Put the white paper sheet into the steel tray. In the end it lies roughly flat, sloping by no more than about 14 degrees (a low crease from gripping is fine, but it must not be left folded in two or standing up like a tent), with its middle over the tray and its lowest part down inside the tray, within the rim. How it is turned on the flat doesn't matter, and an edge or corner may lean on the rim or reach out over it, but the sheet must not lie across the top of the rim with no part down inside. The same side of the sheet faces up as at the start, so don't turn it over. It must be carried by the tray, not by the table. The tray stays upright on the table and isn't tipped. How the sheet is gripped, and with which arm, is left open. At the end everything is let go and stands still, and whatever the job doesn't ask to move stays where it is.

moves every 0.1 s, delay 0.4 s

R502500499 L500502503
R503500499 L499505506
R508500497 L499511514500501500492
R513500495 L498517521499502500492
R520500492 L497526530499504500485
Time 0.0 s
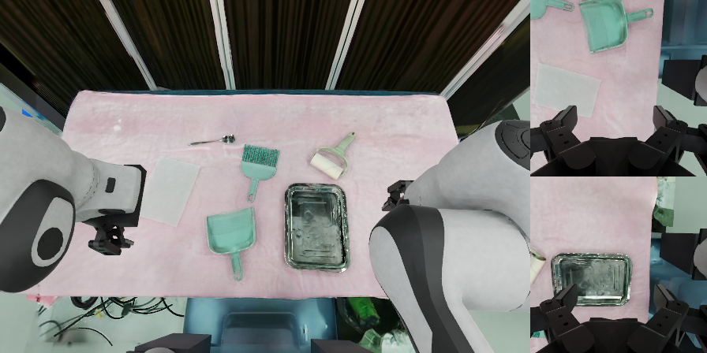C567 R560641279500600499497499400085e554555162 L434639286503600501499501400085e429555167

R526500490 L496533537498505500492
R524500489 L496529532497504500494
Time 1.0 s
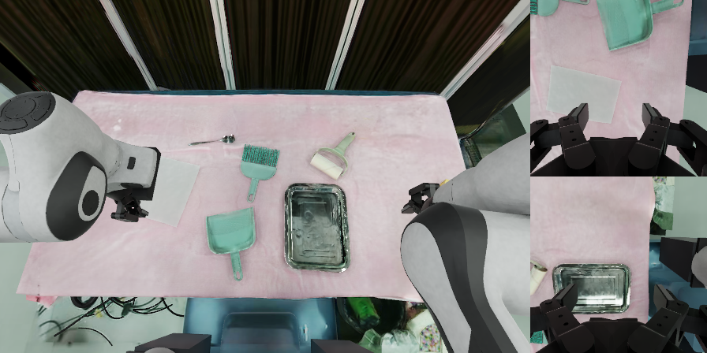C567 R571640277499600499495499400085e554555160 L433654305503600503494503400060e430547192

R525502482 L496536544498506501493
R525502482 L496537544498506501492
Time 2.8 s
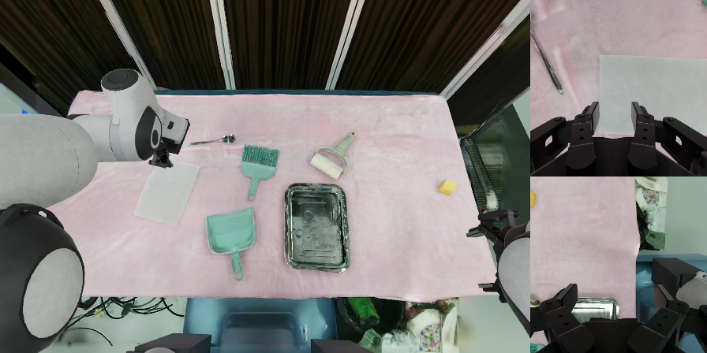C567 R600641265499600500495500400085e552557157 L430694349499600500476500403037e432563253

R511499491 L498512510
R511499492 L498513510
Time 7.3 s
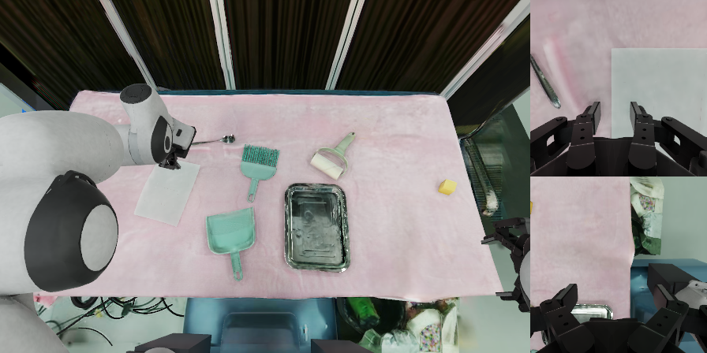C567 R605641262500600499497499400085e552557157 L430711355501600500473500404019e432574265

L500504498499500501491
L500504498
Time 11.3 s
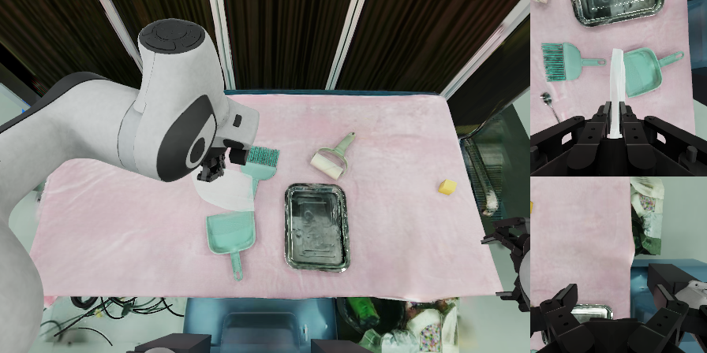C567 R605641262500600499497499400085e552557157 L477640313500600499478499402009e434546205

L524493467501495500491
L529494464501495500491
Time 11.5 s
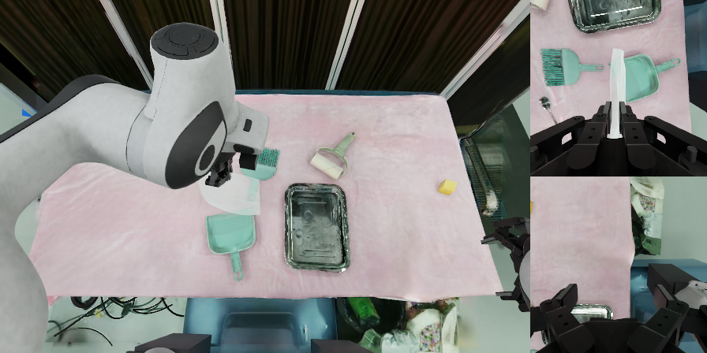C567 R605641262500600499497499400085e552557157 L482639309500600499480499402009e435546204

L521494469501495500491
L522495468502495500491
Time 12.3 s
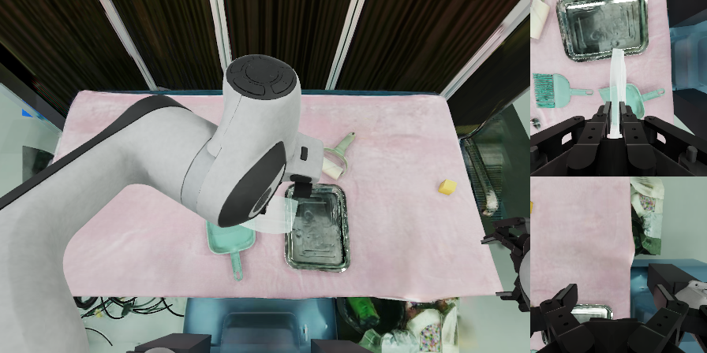C567 R605641262500600499497499400085e552557157 L502639296500600498483498401009e436547201

L523502477502495499491
L525505477502495500491
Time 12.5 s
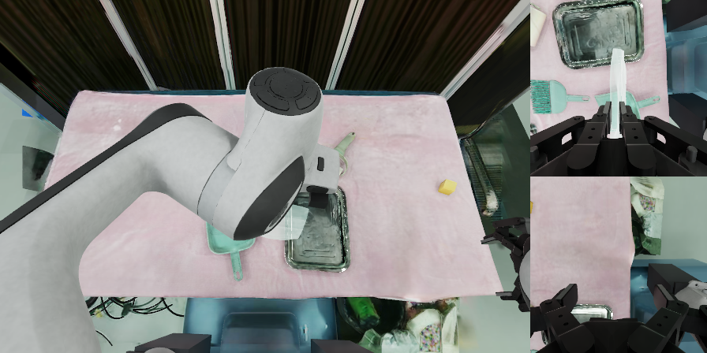C567 R605641262500600499497499400085e552557157 L506639292499600498484498401009e437547200

L528508478501495499491
L529510479501495499491
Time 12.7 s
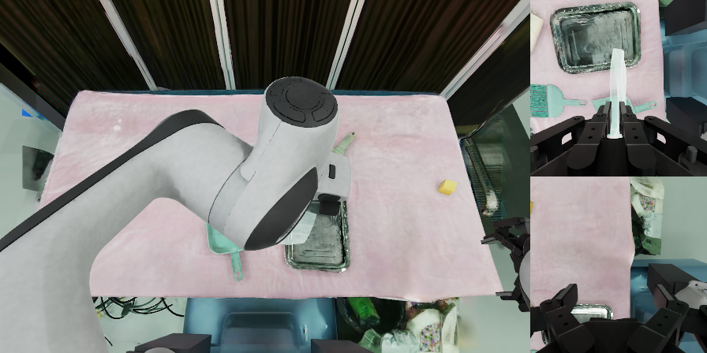C567 R605641262500600499497499400085e552557157 L511640289500600498485498401009e437547200

L534513478501495499491
L534513479501494500491
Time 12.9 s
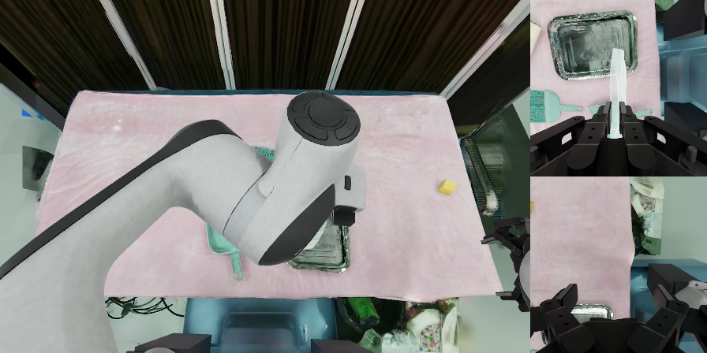C567 R605641262500600499497499400085e552557157 L515640286499600499486499401009e438547199

L528510483500495500491
L524508487500495500491
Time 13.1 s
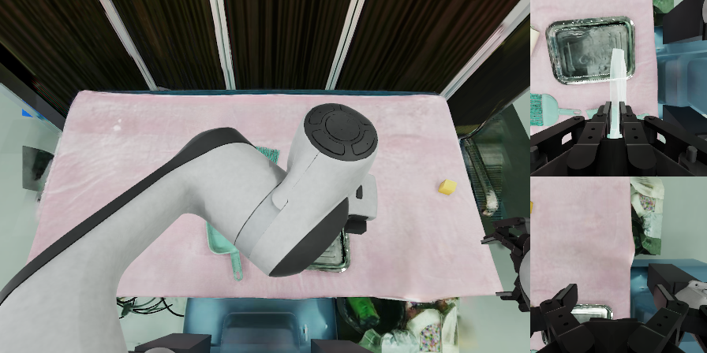C567 R605641262500600499497499400085e552557157 L519641283500600499487499401009e439547200

L520506491501496500491
L517505493501496500491
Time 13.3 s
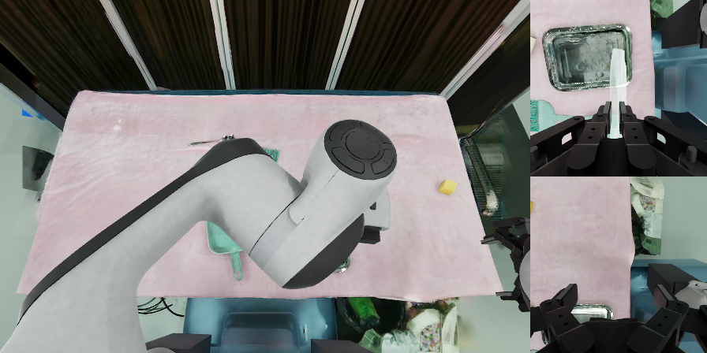C567 R605641262500600499497499400085e552557157 L524644279500600500489499401009e440547201

L513504495502496500491
L511503496502497501491
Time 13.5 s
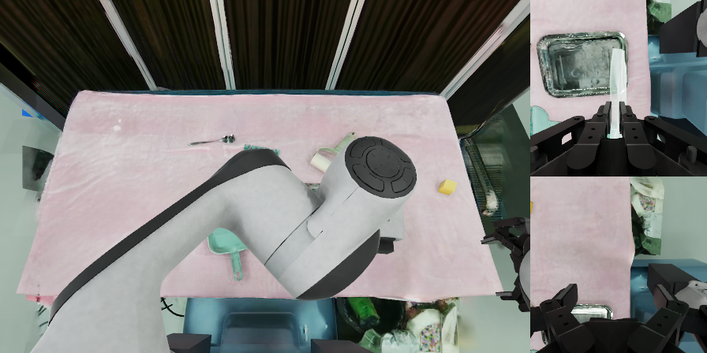C567 R605641262500600499497499400085e552557157 L528646276500600499490499401009e441547202

L509502497502497501491
L508502498503497501491
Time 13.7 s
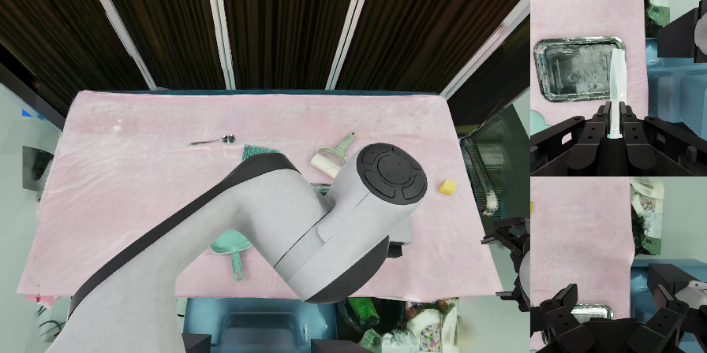C567 R605641262500600499497499400085e552557157 L531647275500600498491498400009e442547204

L507502498503497501491
L505502499503497501491
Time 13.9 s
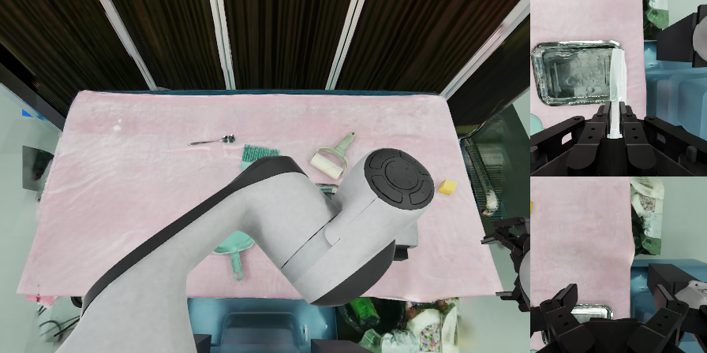C567 R605641262500600499497499400085e552557157 L533648273501600498492498400009e443547205

L505502499503498502491
L505502500503498502491
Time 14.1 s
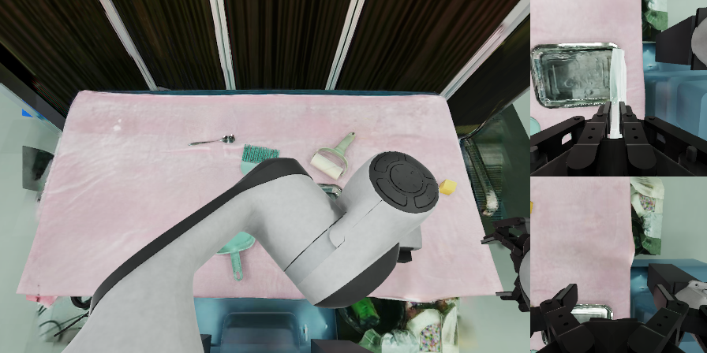C567 R605641262500600499497499400085e552557157 L534648273501600497492497400009e443547205

L504501501503498502491
L502500502503498501491
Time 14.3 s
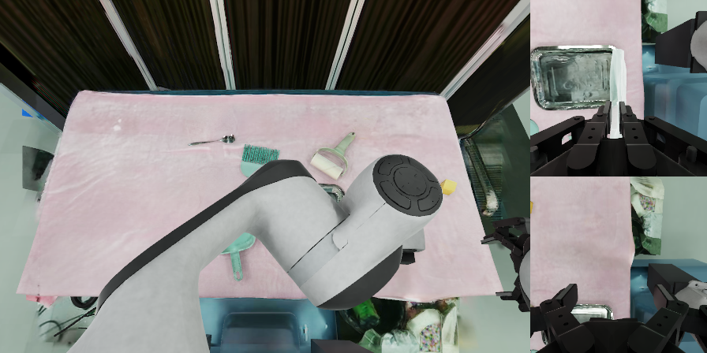C567 R605641262500600499497499400085e552557157 L535649272501600497493497400009e444547206

L500499503503498501491
L499498503504498501491
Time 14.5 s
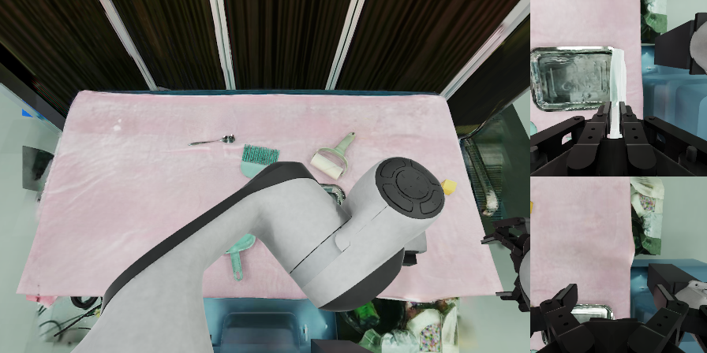C567 R605641262500600499497499400085e552557157 L536650271501600497493497400009e444547206

L498497503504498502491
L498497502504498502491
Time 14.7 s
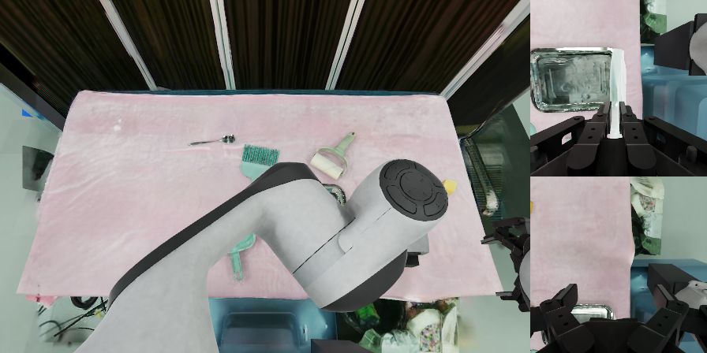C567 R605641262500600499497499400085e552557157 L537650271501600497493497400009e444547207

L498498502503498502491
L498498502503498502491
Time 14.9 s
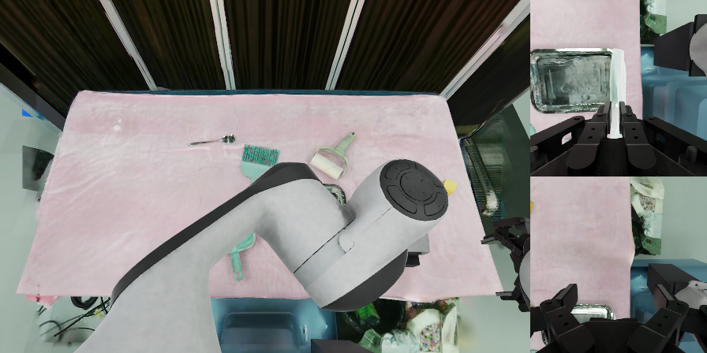C567 R605641262500600499497499400085e552557157 L537650271501600497493497400009e444547207

L498498502503498502491
L498498502503498502491
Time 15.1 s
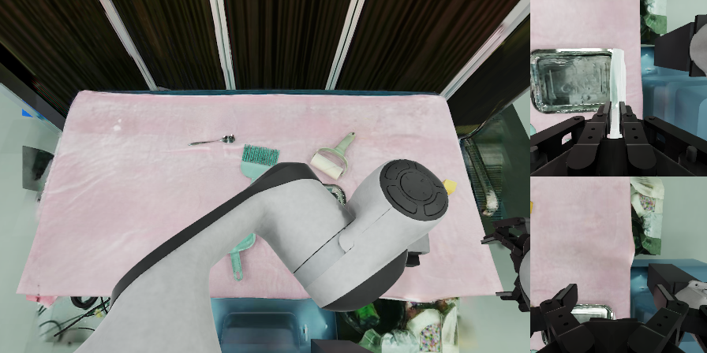C567 R605641262500600499497499400085e552557157 L537650271501600497493497400009e444547207

L498498502503498502491
L498498502503499502491
L499498501503499501491
L499498501
L499498501
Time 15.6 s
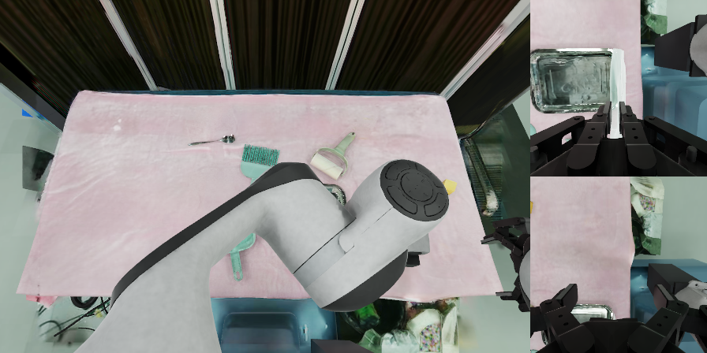C567 R605641262500600499497499400085e552557157 L537650271501600497494497400009e444547207

L498498501
L498498501
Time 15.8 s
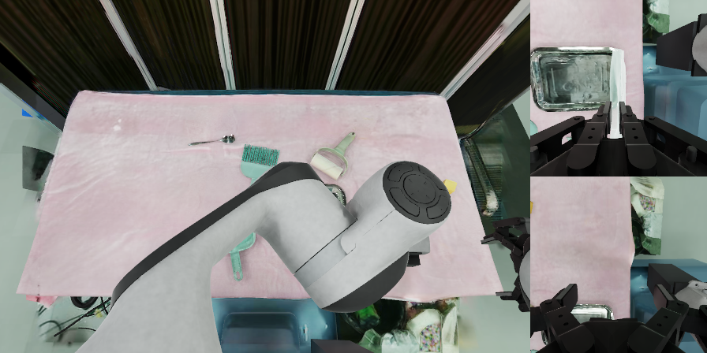C567 R605641262500600499497499400085e552557157 L537650272500600498494498400009e444547207

L498502501
L498506502
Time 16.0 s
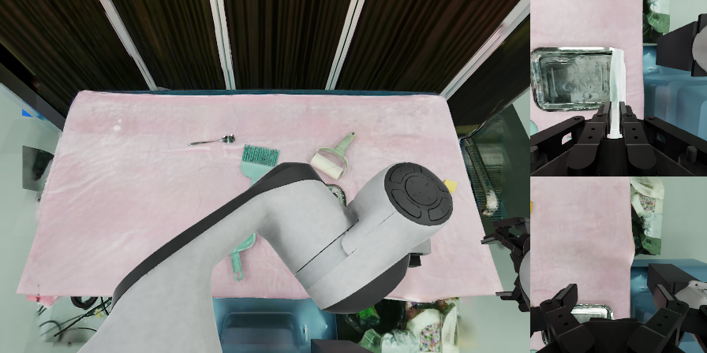C567 R605641262500600499497499400085e552557157 L537650272500600499494499400009e444547207

L497515505
L497524509
L496529518
L495530527501498501491
L495525539
L496520547
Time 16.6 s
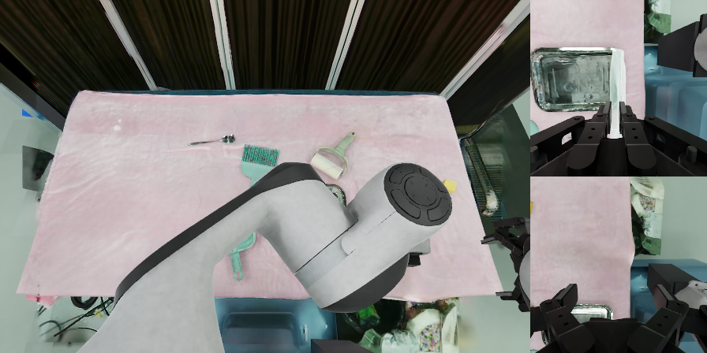C567 R605641262500600499497499400085e552557157 L537652272501600499494499400009e445548209

L498512541
L501511542
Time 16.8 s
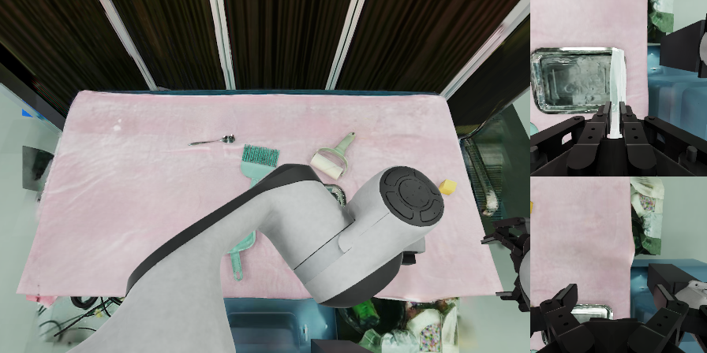C567 R605641262500600499497499400085e552557157 L537656275500600500494500400009e446548212

L502512543
L501511539
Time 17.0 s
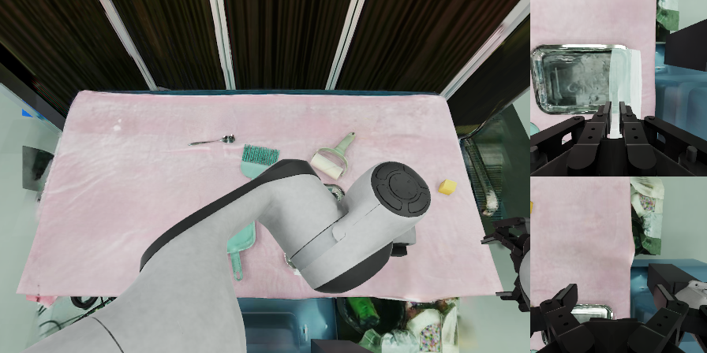C567 R605641262500600499497499400085e552557157 L536660280499600500495500400009e448549217

L501516540
L501520542
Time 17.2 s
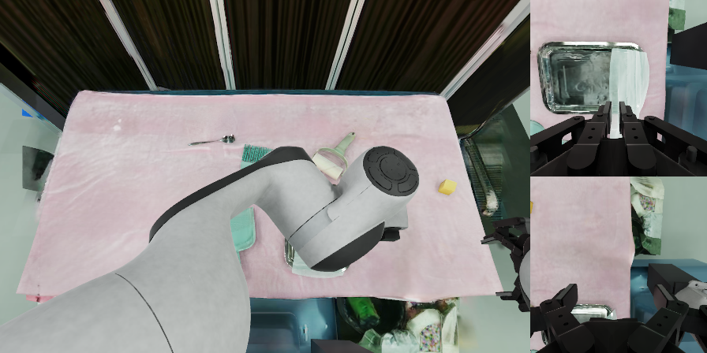C567 R605641262500600499497499400085e552557157 L536662286499600500496500400009e449550221

L501519537
L501524538
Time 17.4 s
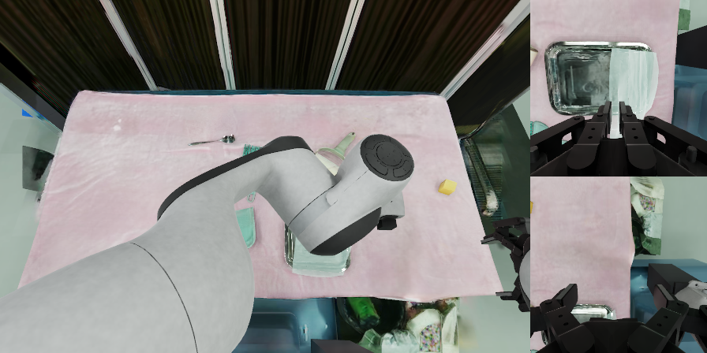C567 R605641262500600499497499400085e552557157 L537664292499600500496500400009e450552226

L501527538
L500524534
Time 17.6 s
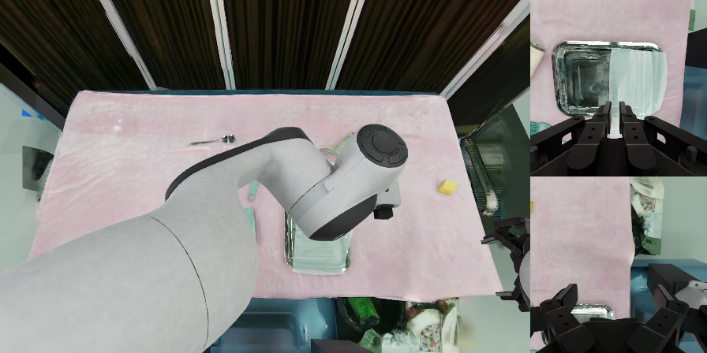C567 R605641262500600499497499400085e552557157 L537667297499600500497500400009e452554231

L500527534
L501530534
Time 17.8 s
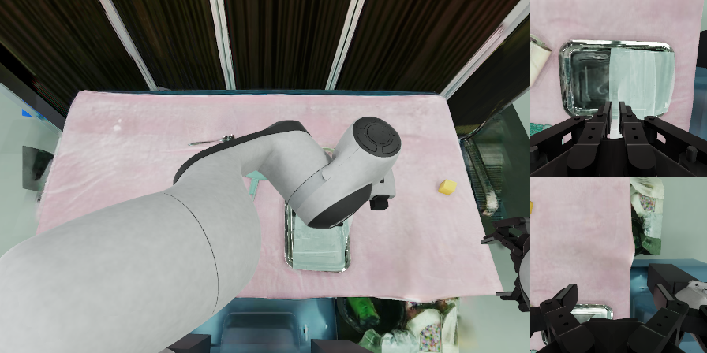C567 R605641262500600499497499400085e552557157 L537670302499600500497500400009e453556235

L501526530
L501530530
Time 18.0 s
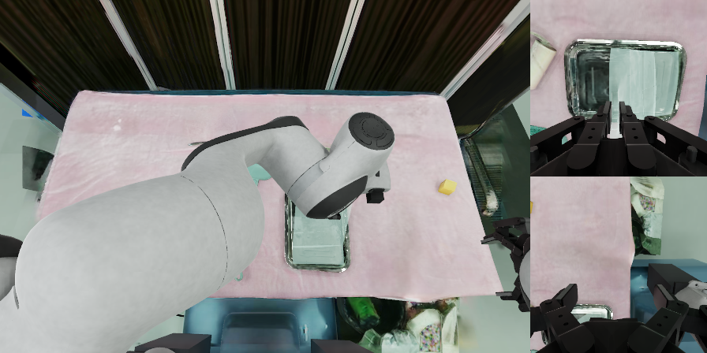C567 R605641262500600499497499400085e552557157 L537675307499600500497500400009e455559240

L501532530
L501526526
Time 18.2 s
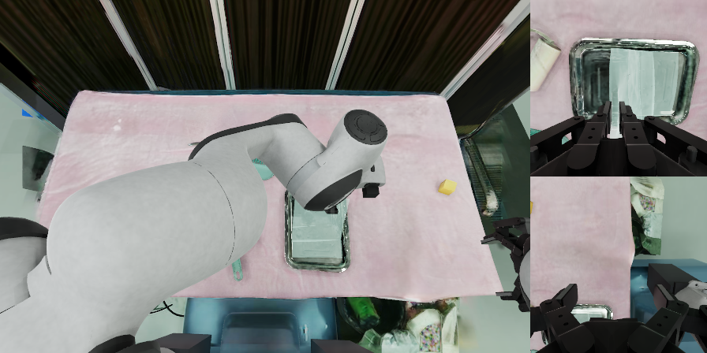C567 R605641262500600499497499400085e552557157 L537679311499600499498499400009e456562244

L502528524
L502529522
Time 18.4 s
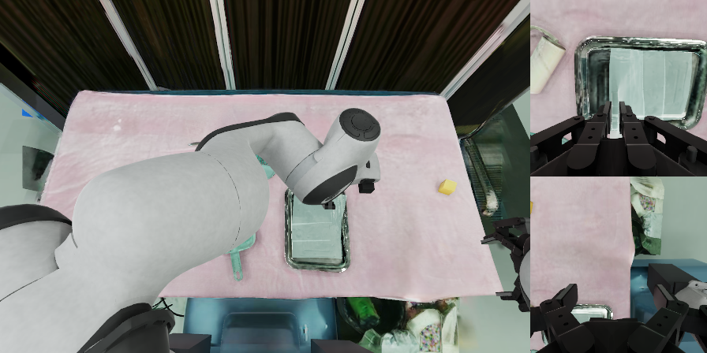C567 R605641262500600499497499400085e552557157 L537684314499600499498499400009e457565248

L502527519
L502525517
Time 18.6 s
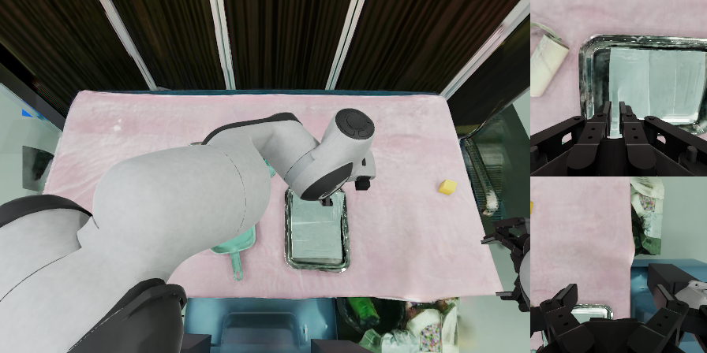C567 R605641262500600499497499400085e552557157 L537689318499600499498499400009e458568252

L502519514
L501515512
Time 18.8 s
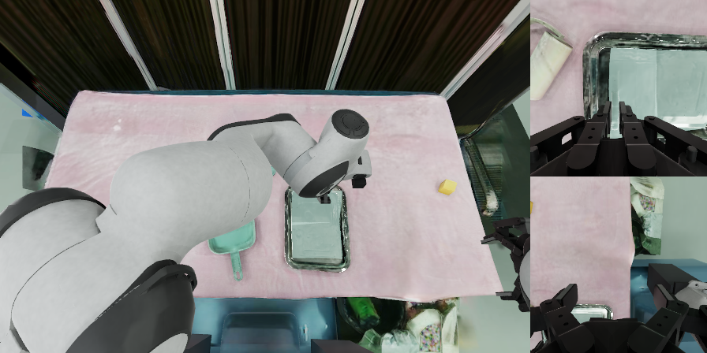C567 R605641262500600499497499400085e552557157 L537694320500600499498499400009e460571255

L501509511
L500505510502502500491
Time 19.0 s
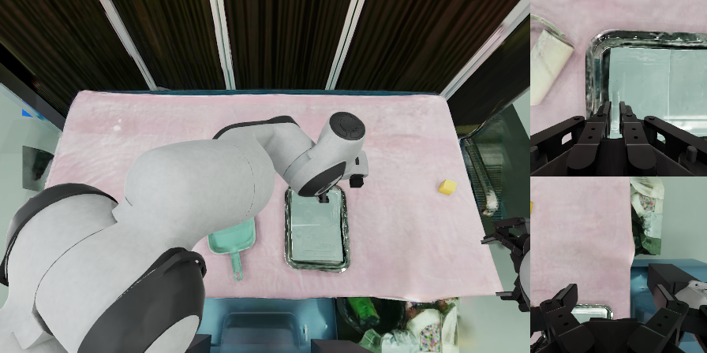C567 R605641262500600499497499400085e552557157 L538699322500600498498498400009e461574257

L500501509502502500517
L499498508502502500517
